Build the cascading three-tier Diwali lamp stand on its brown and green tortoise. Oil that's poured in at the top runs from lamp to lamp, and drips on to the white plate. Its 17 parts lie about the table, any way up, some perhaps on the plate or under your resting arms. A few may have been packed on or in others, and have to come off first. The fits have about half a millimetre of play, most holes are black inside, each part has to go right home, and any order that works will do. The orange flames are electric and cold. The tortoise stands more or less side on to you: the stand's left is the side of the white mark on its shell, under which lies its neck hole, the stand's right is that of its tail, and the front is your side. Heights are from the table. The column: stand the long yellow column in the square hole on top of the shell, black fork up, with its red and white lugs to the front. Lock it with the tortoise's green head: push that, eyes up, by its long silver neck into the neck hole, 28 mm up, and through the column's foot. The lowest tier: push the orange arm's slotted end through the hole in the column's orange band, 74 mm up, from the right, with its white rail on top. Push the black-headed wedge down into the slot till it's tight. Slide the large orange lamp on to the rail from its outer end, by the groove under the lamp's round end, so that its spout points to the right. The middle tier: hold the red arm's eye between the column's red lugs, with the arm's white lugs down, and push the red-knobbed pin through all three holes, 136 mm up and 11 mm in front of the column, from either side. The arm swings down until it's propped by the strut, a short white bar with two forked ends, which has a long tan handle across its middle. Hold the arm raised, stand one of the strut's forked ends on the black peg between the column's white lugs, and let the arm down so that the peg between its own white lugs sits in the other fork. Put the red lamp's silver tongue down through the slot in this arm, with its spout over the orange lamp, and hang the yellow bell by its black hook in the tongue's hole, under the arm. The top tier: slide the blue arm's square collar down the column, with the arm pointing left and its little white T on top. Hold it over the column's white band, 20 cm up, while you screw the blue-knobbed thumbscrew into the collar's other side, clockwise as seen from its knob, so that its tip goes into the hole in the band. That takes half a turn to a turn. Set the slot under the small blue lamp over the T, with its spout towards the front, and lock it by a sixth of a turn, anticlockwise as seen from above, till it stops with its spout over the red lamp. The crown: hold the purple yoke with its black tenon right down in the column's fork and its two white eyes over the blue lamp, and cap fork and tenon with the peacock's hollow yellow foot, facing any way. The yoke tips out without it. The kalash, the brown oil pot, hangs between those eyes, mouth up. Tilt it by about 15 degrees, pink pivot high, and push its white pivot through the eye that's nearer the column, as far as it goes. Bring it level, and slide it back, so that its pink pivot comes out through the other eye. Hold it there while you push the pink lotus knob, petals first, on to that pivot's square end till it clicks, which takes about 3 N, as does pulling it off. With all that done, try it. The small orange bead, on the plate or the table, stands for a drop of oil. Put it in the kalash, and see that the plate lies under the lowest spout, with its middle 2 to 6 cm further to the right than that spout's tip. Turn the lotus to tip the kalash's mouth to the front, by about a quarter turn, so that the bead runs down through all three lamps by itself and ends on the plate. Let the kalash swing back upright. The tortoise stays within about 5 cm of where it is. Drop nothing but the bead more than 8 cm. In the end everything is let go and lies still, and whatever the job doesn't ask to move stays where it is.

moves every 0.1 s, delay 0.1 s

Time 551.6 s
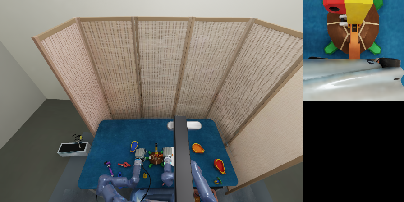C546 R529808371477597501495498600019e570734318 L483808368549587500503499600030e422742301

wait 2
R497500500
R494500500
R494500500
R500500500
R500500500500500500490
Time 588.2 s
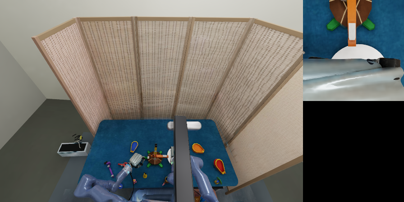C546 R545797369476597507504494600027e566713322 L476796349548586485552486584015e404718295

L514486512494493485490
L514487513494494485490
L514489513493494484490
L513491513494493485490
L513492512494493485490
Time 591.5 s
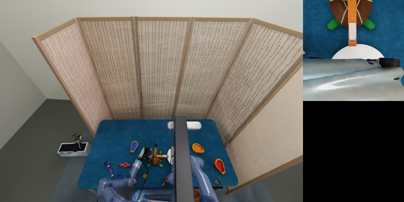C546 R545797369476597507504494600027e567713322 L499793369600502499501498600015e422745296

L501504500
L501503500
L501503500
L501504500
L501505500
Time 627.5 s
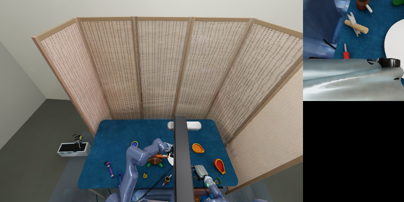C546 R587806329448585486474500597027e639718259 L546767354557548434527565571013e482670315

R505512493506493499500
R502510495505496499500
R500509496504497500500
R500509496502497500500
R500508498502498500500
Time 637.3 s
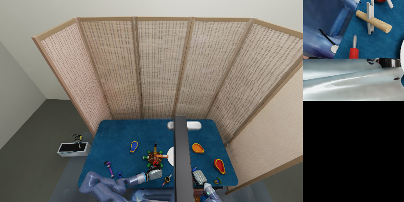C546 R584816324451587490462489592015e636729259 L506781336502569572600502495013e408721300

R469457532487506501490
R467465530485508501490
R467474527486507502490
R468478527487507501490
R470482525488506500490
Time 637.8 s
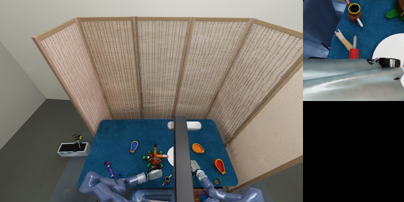C546 R571800338452585479471507595015e636718275 L506781336502569572600502495013e408721300

R481489516492504500490
R482490514493503499490
R477489517492504498490
R470484521492504499490
R481491513494504499490
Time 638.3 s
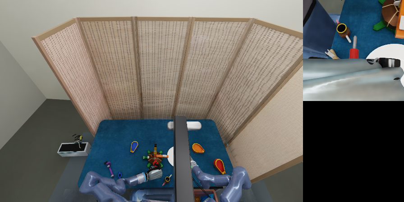C546 R558794347451581469478523595015e624708300 L506781336502569572600502495013e408721300

R480494513493503499490
R476496518491504499490
R466492521491504500490
R476496511494503500490
R476500510494503500490
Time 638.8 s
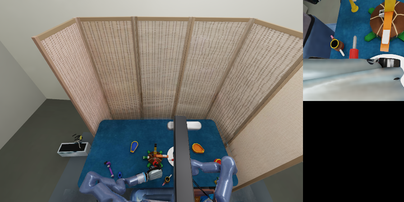C546 R547790356450578462485535592015e608700313 L506781336502569572600502495013e408721300

R476504513492503499490
R473501514493503500490
R477502509494503501490
R484502506496502501490
R486501504
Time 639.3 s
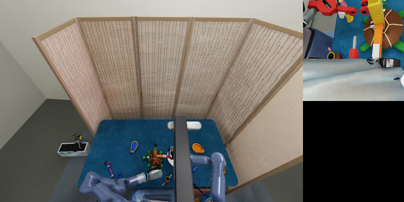C546 R537791361449575457490545589015e596698318 L506781336502569572600502495013e408721300

R488501503498501500490
R489501502
R492501502
R492501502
R493501502499500499490
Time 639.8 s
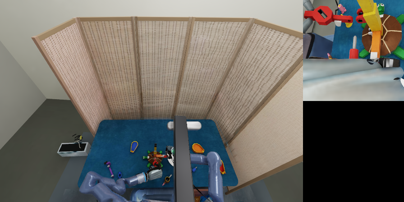C546 R532792363448573455491547588015e591699320 L506781336502569572600502495013e408721300

R492501502
R494500502
R497500501
hold
hold
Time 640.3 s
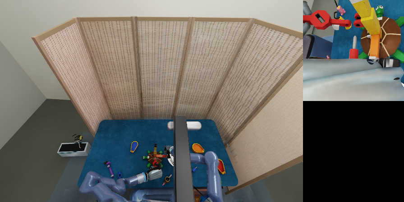C546 R529792364448573455491548587015e588700321 L506781336502569572600502495013e408721300

hold
L499500501500501500491
hold
L498500502500502500491
L498500502
L497499503500503500491
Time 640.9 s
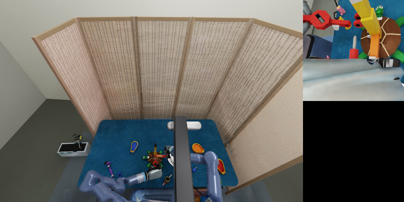C546 R529792364449573455491548587015e588700321 L506781337503569572600502494013e408720301

L498500502
L498499503501503500491
L498500502
L498499504
L499500504500501500491
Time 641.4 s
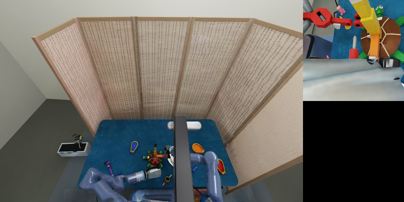C546 R529792364449573455491548587015e588700321 L505781338506569572600501490013e409717304

L499500505
L500500504
L500500504
L500500504
L500499504
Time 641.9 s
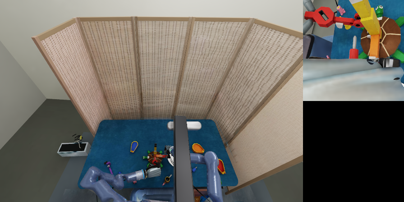C546 R529792364449573455491548587015e588700321 L505781339506569572599502489013e410716305

L500499504
L500500505
L500500505
L500500506
L500500507
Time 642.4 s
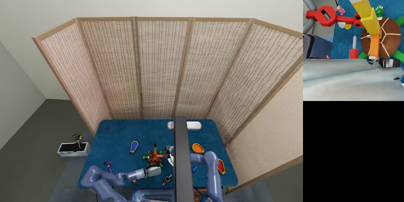C546 R529792364449573455491548587016e588700321 L505781341507569572599502489013e411715306

L500499507
L500499505
L500500504
L500500504
L500500504
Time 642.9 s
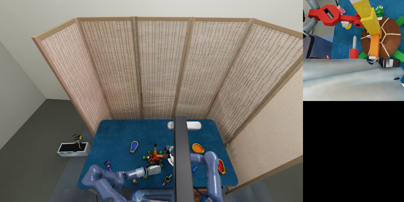C546 R529792364449573455491548587016e588700321 L505781344507569572599502489013e411715307

L500500504
L500500504
L500500504
L500500504
L499500504
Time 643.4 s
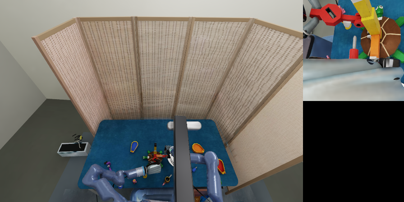C546 R529792364449573455491548587016e588700321 L505781345507569572599501489013e412714308

L499500504
L500500500
hold
hold
hold
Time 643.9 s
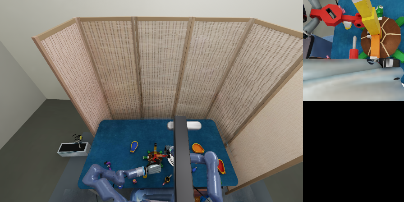C546 R529792364449573455491548587016e587700321 L505781345507569572599502489013e412714308

hold
R498500501499501500490
R496500501
R493500501499501499490
R493500502
R493500502499500500490
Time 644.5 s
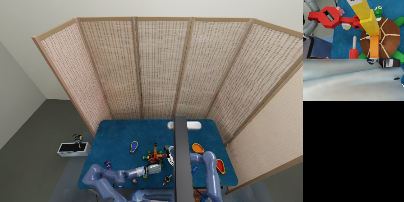C546 R527792364449573454493549587016e585700321 L505781345507569572599501489013e412714308

R494501502498500500490
R493500502
R492500501499501500490
R493500500
R495500499
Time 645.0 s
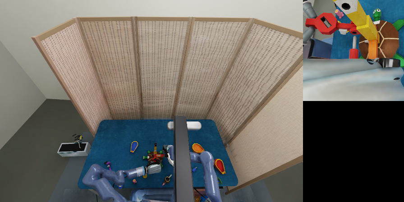C546 R524793365449572453494551586016e581701322 L505781345507569572599501489013e412714308

R496499500
R496499500
R496500500
R497500500
hold
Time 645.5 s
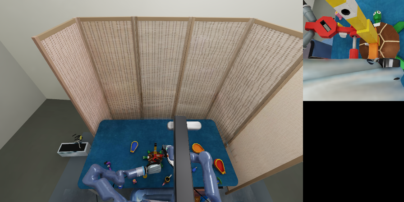C546 R523793365449572453494551586016e580701322 L505781345507569572599501489013e412714308

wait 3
L501499500
L501499499499499500491
L502498499499498499491
L502498498499498499491
L501499498
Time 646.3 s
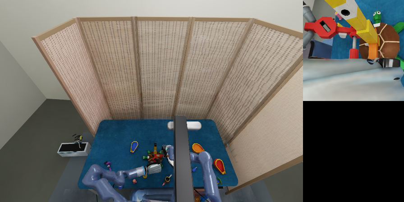C546 R522792365449572453494551586016e579701322 L505781345506570572600501491013e412715308

L501499498
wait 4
R499500500
R498500500
R497500500
R500500500
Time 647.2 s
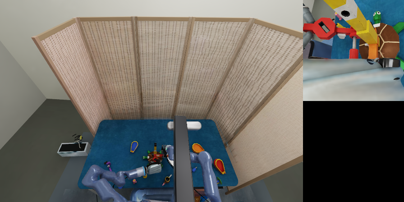C546 R522792365449572453494551586016e579701322 L506780345505570571600501492013e411715307

L500500500
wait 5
R499500500
R499500500501499499490
R498500500
R497500500
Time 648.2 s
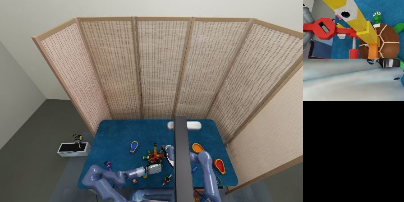C546 R522792365450573453494551586016e579701322 L505780345506570571600500492013e411715307

R495501500
R500500500
R500500500
hold
hold
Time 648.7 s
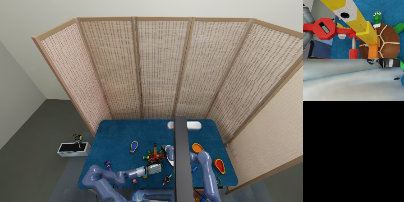C546 R521792365450573453494551586016e578701322 L505780345505570571600501492013e411715307

hold
R501500501
R502500500
R502500500 L500501500
L500503500
L500503500
hold
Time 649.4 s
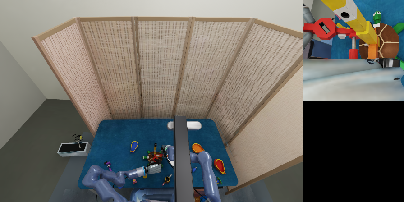C546 R522792365450573453494551586016e579701322 L506781345506570571600500492013e412715307

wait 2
R499500500
R498500500
R497500500
R496500500
R496500500
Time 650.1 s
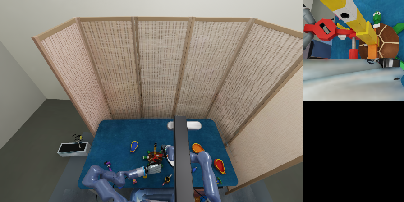C546 R521793366450573453494551586016e578701322 L505781345506570571600501492013e412716307

R496500500
R500500500
hold
hold
hold
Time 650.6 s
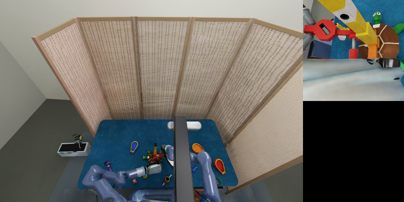C546 R521793366450573453494551586016e578701322 L505781345506570571600501492013e412716307

hold
R501500499
R503500499
R502500499 L500497500
L500494500
L499495501
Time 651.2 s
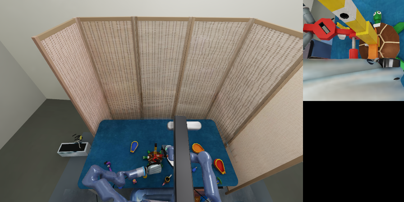C546 R522793365450573453494551586016e579701322 L506780345506570571600500491013e412715307

L499498501
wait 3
R499500500
R498500501
R497500501
R496500500
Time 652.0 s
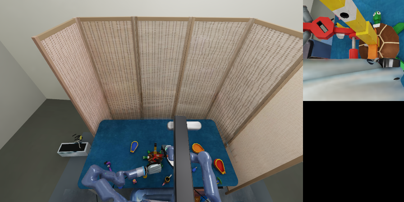C546 R521793366450573454494550586016e578701322 L505780345506570571600500492013e411714307

R496500499
R497500499
R497500500
R496500500
R497500500
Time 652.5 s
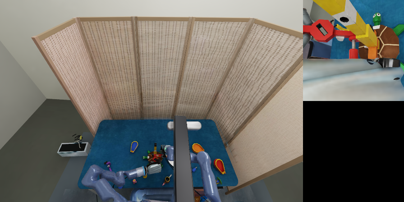C546 R520793366450573454494550586016e577701322 L505780345506570571600501492013e411714307

hold
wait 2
L500499499
L500499498
L500500497
L500499496
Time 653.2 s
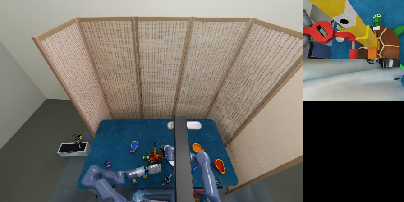C546 R519793365450573453494551586016e576702322 L505780345505570571600501492013e411714307

L501499496
L500500500
L500500500
hold
hold
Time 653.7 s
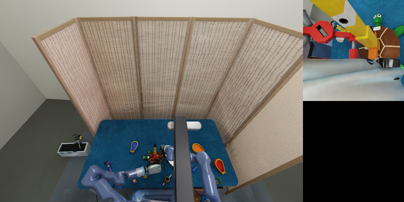C546 R519793365450573453493551586016e576702322 L505780344505570571600501492013e411714307

hold
L501500500
L502500501
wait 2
R500500499500501500490
hold
R497500499500501500490
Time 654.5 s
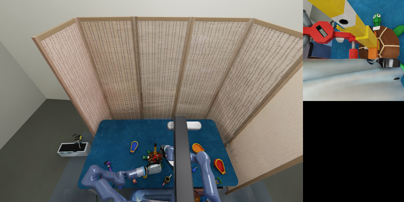C546 R519793365450573454494551586016e576702322 L505780345505570571600501492013e411715307

R494500499
R494500499
R494500499
R493500499
R494500499
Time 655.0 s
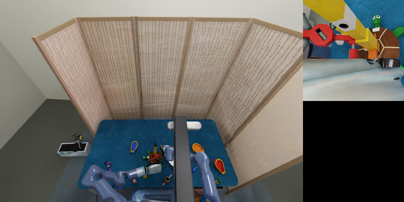C546 R518793365450573454495550586016e575702322 L505780345505570571600501492013e411715307

R500500500
hold
hold
hold
hold
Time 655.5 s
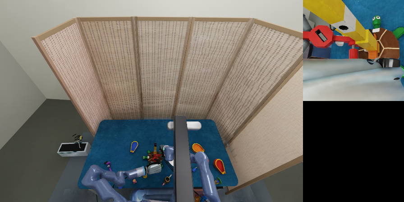C546 R517793365450573454495551586016e574702322 L505780345505570571600501492013e411715307

R497500499
R495499498
R494499498
R494500499
R493500499
R500500500500500500490
hold
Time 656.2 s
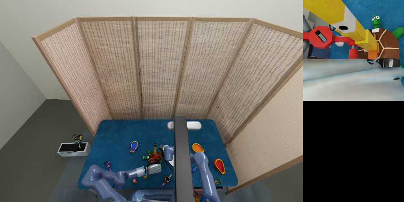C546 R517792365450574455496550586016e573702322 L505780345505570571600501492013e411715307

hold
hold
hold
L500500501
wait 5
R499500499
R499500498500500501490
R497500498
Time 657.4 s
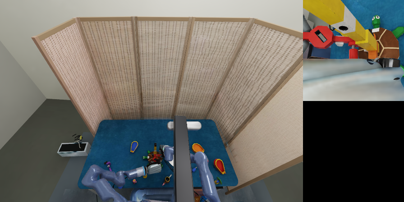C546 R517793365450574455496550586016e573702322 L505780345506570571600501492013e411715307

R494499498
R494499499
R493499498
R500500500500500500490
hold
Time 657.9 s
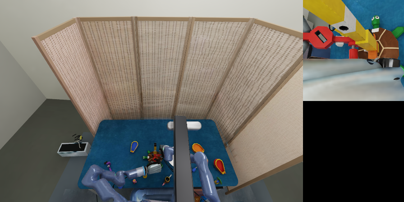C546 R517792365450574455497550586016e573702322 L505780345505570571600501492013e411715307

hold
hold
hold
R500499498
R500498497500498501490
R500498497
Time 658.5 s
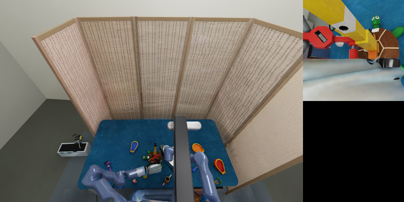C546 R517792365450574455496550586016e573702322 L506779345506570571600500492013e411715307

R499499498
R500500500 L499501501
hold
hold
hold
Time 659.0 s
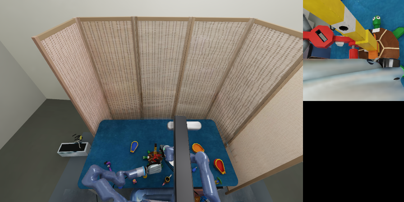C546 R518792365450573455495550586016e574701322 L506779345506570571600500491013e411715307

hold
R498499498
R496499497
R495499498
R494499498
R493499497
R493499497
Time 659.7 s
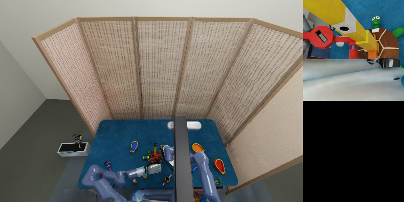C546 R517792365450574455496550587016e574701322 L506780345506570571600500492013e411715307

R493500497
R492500497
R500500500500500500490
hold
hold
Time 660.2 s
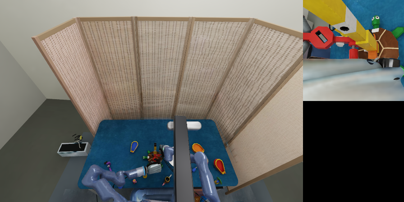C546 R517792365450574455496550587016e573701322 L505780345506570571600501492013e411715307

hold
hold
hold
L500499498
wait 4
R499500499
R499501499500500502490
R500501498
R499501498500500502490
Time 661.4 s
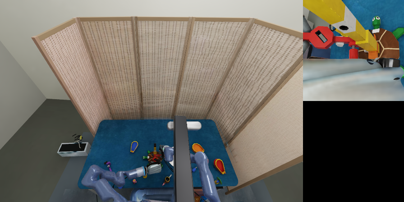C546 R517792365449574455496550587016e573701322 L505780345505570571600501492013e411715307

R499501498
hold
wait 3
R497500499
R495500499
R494500500
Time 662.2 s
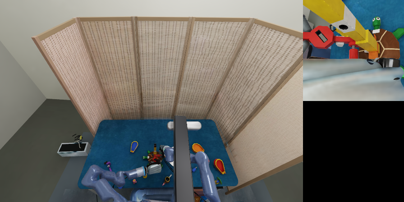C546 R517793365448573456496550587016e575702322 L505780345505570571600501492013e411715307

R500500500
hold
hold
hold
hold
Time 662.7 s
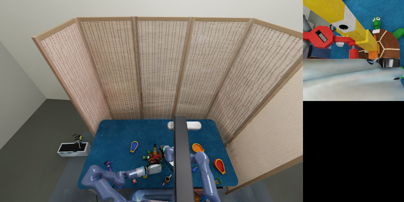C546 R517792365448573455495550587016e574702322 L505779345506570571600501492013e411714307

hold
R500500500
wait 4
R498500501
R495500501
R494500500
R500500500
R500500500
hold
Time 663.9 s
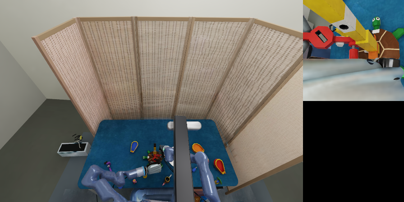C546 R517792365448573455495550587016e574702322 L505779345505570571600501492013e411714307

hold
hold
R499499500500501499490
R499499500500502498490
R499499500500502498490
R500499500500502498490
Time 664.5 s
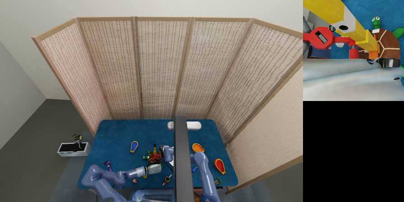C546 R516792365449573456497550587016e573701322 L505779345505570571600501492013e411714307

R502499500500502497490
R503499500501502497490
R503499501
R504499501
R504500501
